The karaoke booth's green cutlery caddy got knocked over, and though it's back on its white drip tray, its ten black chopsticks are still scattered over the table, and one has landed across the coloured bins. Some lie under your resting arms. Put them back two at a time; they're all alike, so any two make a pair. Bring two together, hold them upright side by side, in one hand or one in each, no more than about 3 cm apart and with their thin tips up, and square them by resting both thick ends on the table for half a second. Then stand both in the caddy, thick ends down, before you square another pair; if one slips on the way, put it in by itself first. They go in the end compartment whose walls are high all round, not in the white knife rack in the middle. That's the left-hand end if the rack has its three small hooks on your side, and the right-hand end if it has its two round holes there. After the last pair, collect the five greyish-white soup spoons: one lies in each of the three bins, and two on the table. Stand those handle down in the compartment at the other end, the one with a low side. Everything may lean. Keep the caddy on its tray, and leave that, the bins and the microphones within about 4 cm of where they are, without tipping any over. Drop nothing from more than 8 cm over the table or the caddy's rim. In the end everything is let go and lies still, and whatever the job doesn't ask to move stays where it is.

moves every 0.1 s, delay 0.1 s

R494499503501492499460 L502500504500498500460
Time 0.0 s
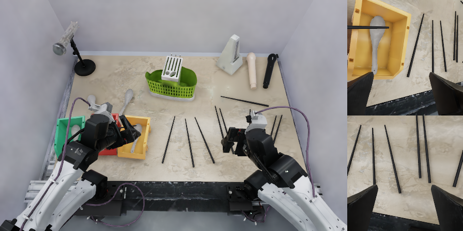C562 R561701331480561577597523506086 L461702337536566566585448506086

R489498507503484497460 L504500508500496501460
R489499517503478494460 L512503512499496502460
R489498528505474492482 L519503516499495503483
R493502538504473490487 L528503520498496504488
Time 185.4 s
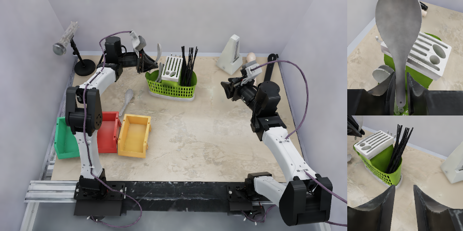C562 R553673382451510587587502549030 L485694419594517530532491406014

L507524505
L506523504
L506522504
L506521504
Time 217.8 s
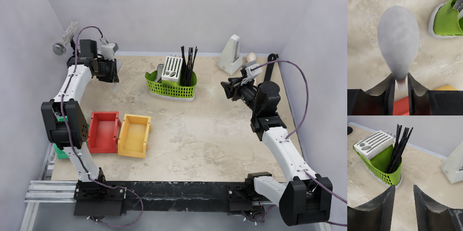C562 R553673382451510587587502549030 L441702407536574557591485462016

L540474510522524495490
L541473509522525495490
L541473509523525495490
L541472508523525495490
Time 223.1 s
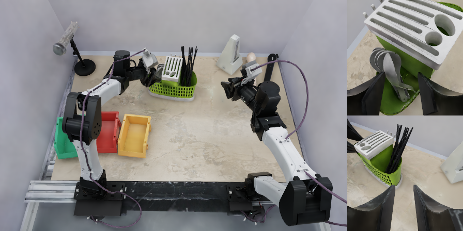C562 R553673382451510587587502549030 L486704414582533547544517412050

L497495496499501500500
L494491492
L487479488499502500500
L482466484499502499500
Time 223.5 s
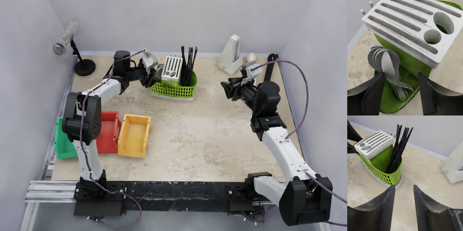C562 R553673382451510587587502549030 L485704413582535546544515411050

L474456483501499497500
L470452483502496496500
L471456481502492494500
L473465476501488492500
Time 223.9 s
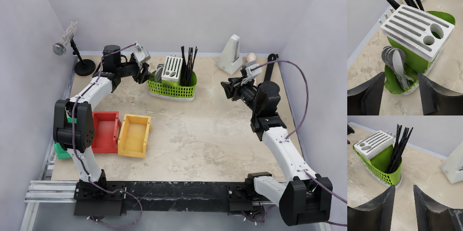C562 R553673382451510587587502549030 L477687410580530552549518415050

L475480471498485490500
L474485473499481488500
L473486474500478488500
L472485474501477488500
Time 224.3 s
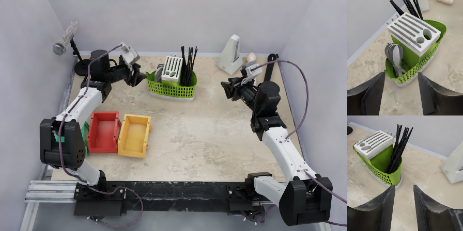C562 R553673382451510587587502549030 L470681399574524562562511422050

L473484475501477488500
L474486479501478489500
L478492485501481491500
L480497490500484493500
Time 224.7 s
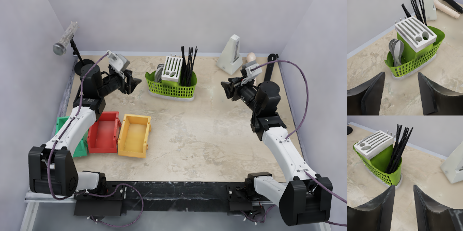C562 R553673382451510587587502549030 L465675389564516575576506435050

L483501493499486494500
L485503494499488495500
L487504494499490496500
L489505495500492496500
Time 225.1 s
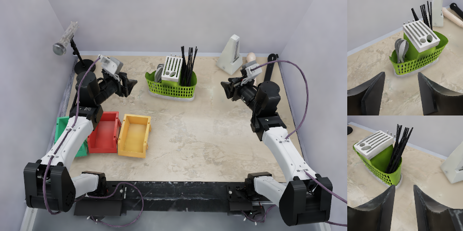C562 R553673382451510587587502549030 L461672386556513582582502443050

L492507498499494497500
L493507498499495498500
L494505498500495498500
L494505496500495499500
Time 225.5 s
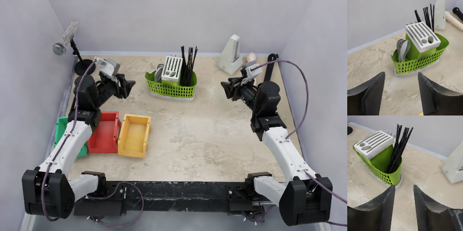C562 R553673382451510587587502549030 L460671384553512584584500446050

L495506496500496499500
L495508499500497499500
L496512501
L497514502498498500500
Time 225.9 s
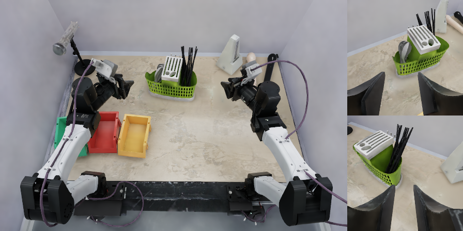C562 R553673382451510587587502549030 L459670382552510585585500448050

L497511502
L497510503
L497509503
L499505503
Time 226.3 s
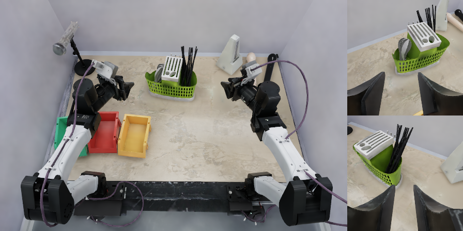C562 R553673382451510587587502549030 L459672382551511585586499449050

L500502503
L500501502
L499502502
hold
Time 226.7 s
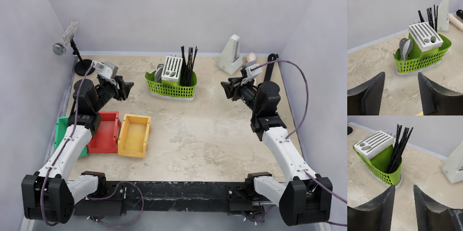C562 R553673382451510587587502549030 L459672383550510586586500449050

hold
hold
hold
hold
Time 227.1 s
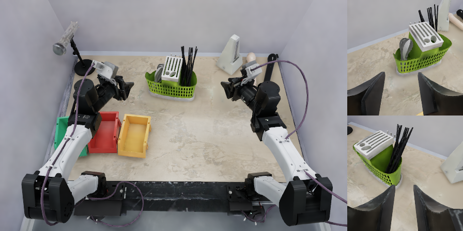C562 R553673382451510587587502549030 L459672383550510586586500449050

hold
hold
hold
hold
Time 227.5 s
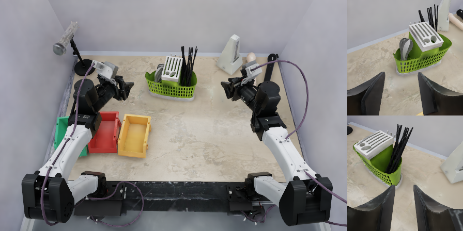C562 R553673382451510587587502549030 L459672383550510586586500449050

hold
hold
hold
hold
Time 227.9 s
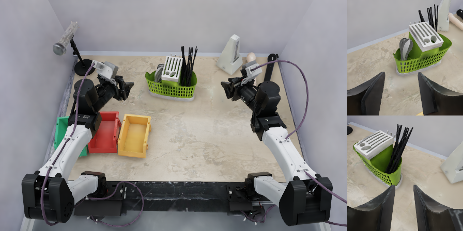C562 R553673382451510587587502549030 L459672383550510586586500449050

hold
hold
hold
hold
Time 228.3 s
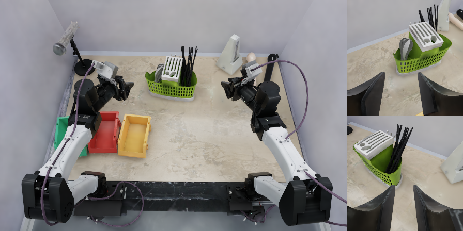C562 R553673382451510587587502549030 L459672383550511586586500449050

done
